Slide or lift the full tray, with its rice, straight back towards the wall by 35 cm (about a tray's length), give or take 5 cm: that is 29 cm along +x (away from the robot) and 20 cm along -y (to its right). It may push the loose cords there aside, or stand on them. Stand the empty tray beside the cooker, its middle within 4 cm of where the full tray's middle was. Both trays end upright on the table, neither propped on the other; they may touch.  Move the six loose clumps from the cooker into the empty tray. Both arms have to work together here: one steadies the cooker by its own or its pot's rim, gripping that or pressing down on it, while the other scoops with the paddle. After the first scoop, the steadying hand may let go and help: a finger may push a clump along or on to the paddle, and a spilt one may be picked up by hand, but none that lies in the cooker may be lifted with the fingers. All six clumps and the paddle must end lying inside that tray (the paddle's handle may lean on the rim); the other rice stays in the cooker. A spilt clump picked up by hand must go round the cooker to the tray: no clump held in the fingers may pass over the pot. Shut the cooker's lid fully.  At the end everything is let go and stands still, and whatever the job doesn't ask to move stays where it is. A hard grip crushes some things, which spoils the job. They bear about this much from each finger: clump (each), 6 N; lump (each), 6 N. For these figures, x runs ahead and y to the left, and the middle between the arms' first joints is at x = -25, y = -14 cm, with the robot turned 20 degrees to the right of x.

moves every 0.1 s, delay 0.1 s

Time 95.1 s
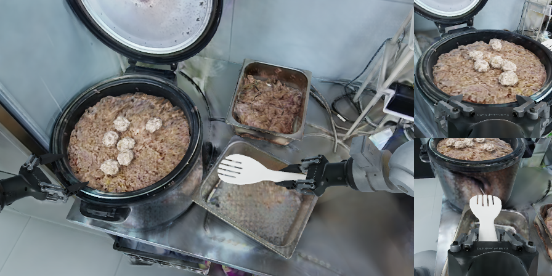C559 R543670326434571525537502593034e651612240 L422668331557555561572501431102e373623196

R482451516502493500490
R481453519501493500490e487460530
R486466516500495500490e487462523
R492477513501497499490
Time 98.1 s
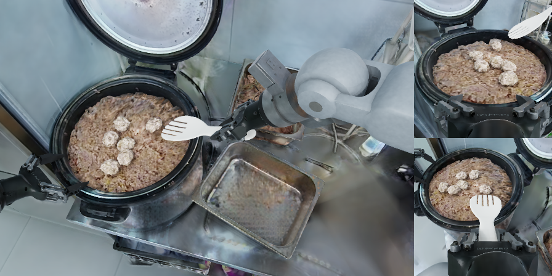C559 R505645341447581524551509585034e613559270 L422669331557555561572501431102e373623196

R492522506499503497490 L499503499
R494521505e475488506 L499503499
R492515506e471485503 L499503499
R491508509 L499503499
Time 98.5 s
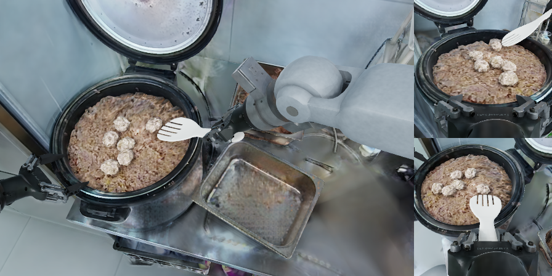C559 R500652343449583525555509583034e601553273 L422669331557555561572501431102e373623196

R485502514 L499503499
R481502516e470494511 L499503499
R477501518e467495512 L499503499
R478502520 L499503499
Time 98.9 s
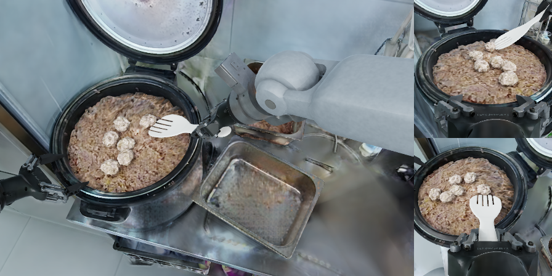C559 R493653348450583525555508583034e590550276 L422669331557555561572501431102e373623196

R477503520 L499503499
R476503518 L499503499
R476502518 L499503499
R475502518 L499503499
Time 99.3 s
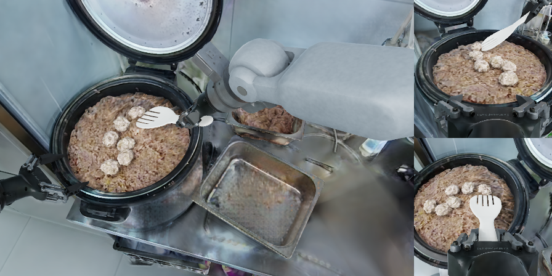C559 R483653355450583525555508583034e580551282 L422669331557555561572501431102e373623196

R475502519 L499503499
R475502519 L499503499
R476502518e485516519 L499503499
R478502516e489516518 L499503499
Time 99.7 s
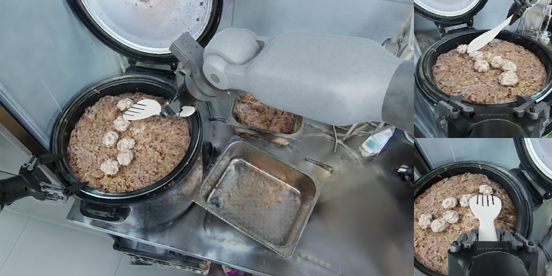C559 R473654362451583525555508583034e571555288 L422669331557555561572501431102e373623196

R483502511 L499503499
R490500508 L499503499
R492498507502500500490 L499503499
R497496502504500501490 L499503499
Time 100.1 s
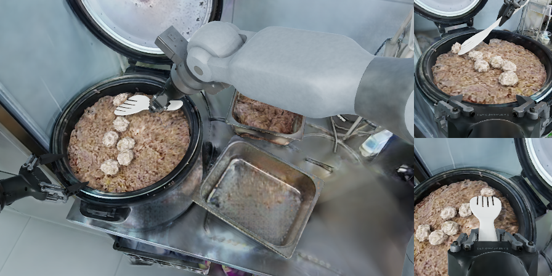C559 R467654366450583525555508583034e568558292 L422669331557555561572501431102e373623196

R502496496505500501490e514499498 L499503499
R506497493504500501490e518499497 L499503499
R504497493503500501490 L499503499
R504499494502500500490 L499503499
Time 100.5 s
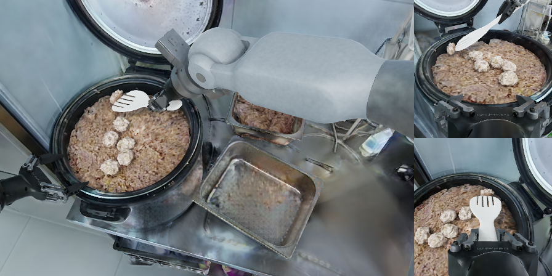C559 R467652366449580531555503583034e571558291 L422669331557555561572501431102e373623196

R503498495503500501490 L499503499
R503499496503500501490e513502499 L499503499
R504500495503500501490e514503500 L499503499
R503499495 L499503499
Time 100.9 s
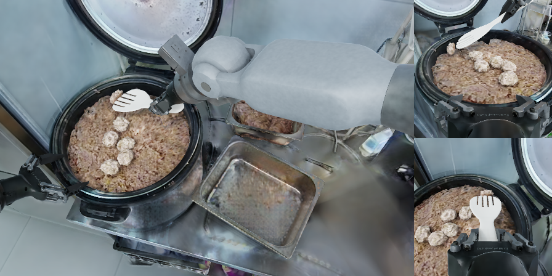C559 R468651364448578534555500583034e574557290 L422669331557555561572501431102e373623196

R503501496 L499503499
L499503499
L499503499
L499503499
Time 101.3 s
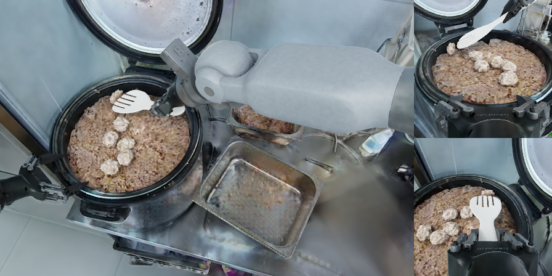C559 R468651363447577535555500583034e576557290 L422669331557555561572501431102e373623196

L499503499
L499503499
L499503499
L499503499
L499503499
L499503499
L499503499
L499503499
L499503499
R504500499501497500490 L499503499
R508499499501494500490 L499503499
R518498498499490501490 L499503499
R525498497498486502490 L499503499
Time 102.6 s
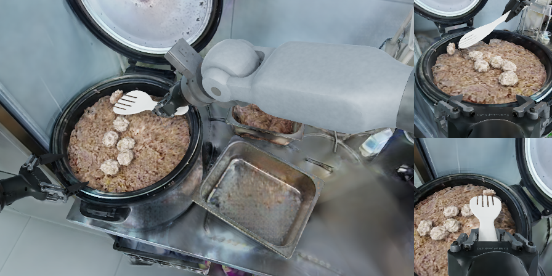C559 R470650362445577532548499588034e580558290 L422669331557555561572501431102e373623196

R532497500498485502490 L499503499
R532496500498484502490 L499503499
R528499500498486502490 L499503499
R525503501498487502490 L499503499
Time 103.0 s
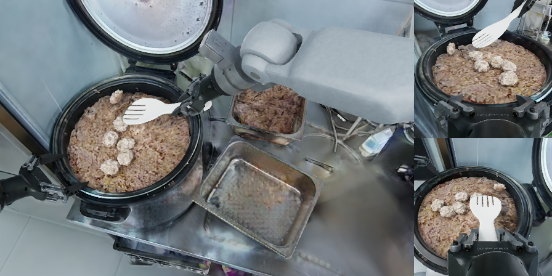C559 R482649360437576515526502597034e589562290 L422669331557555561572501431102e373623196

R514512501499492502490 L499503499
R507518504500497501490 L499503499
R498519501 L499503499
R492515501 L499503499
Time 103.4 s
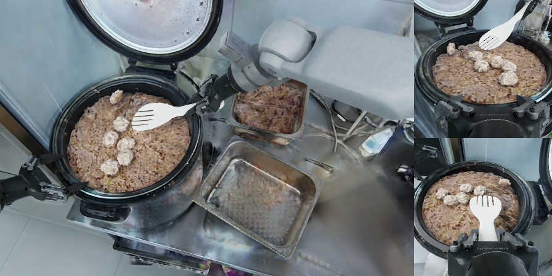C559 R487652361435575508516503599034e593565292 L422669331557555561572501431102e373623196

R484508502 L499503499
R479503503 L499503499
R474500504 L499503499
R471500505 L499503499
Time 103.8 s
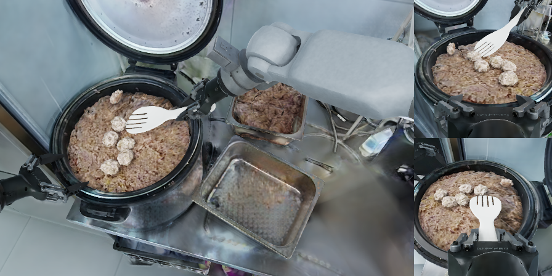C559 R482656361435576508515503599034e589567295 L422669331557555561572501431102e373623196

R469500505e482511514 L499503499
R469501506e483513514 L499503499
R469501506 L499503499
R469502506 L499503499
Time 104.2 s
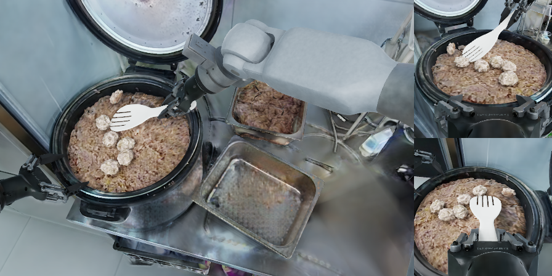C559 R469657364435576508516503599034e580570300 L422669331557555561572501431102e373623196

R470502505 L499503499
R473503505 L499503499
R483502503e490511508 L499503499
R490497502e497508505 L499503499
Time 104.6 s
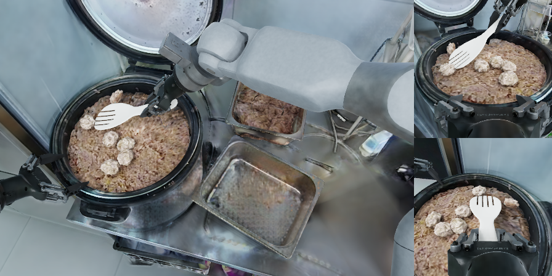C559 R459658365435576508515503599034e572573303 L422669331557555561572501431102e373623196

R494493501 L499503499
R499485500501500500490 L499503499
R504480497502499498490 L499503499
R504480497503499498490 L499503499
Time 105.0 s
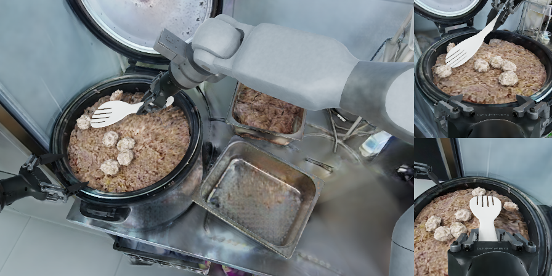C559 R457656365435576508516503599034e572574303 L422669331557555561572501431102e373623196

R503486498 L499503499
R501495498 L499503499
L499503499
L499503499
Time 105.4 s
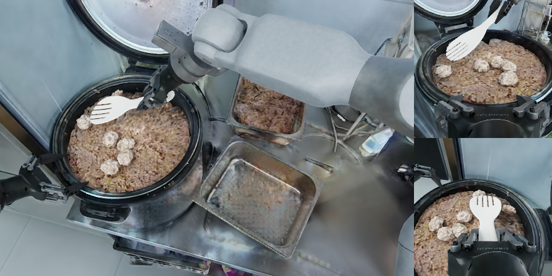C559 R459650365436577510515500599034e573570301 L422669331557555561572501431102e373623196

L499503499
L499503499
L499503499
L499503499
L499503499
L499503499
L499503499
L499503499
L499503499
L499503499
R499500495500502499490 L499503499
R498501491500504498490 L499503499
R496502480501507496490 L499503499
R496504474501510494490 L499503499
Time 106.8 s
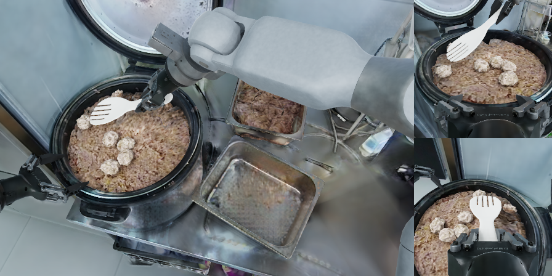C559 R458650363438577512518500598034e573569300 L422669331557555561572501431102e373623196

R494508472500508495490 L499503499
R495511479500505496490e488485490 L499503499
R496515489500502498490e489492495 L499503499
R496515498501501500490 L499503499
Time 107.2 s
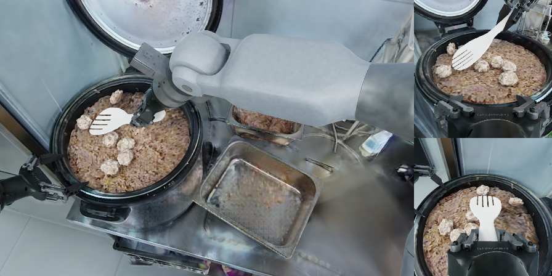C559 R456652355444581519531498595034e571563296 L422669331557555561572501431102e373623196

R495516502501501503490 L499503499
R493515502501500504490 L499503499
R492513502501500504490 L499503499
R492512504501500504490 L499503499
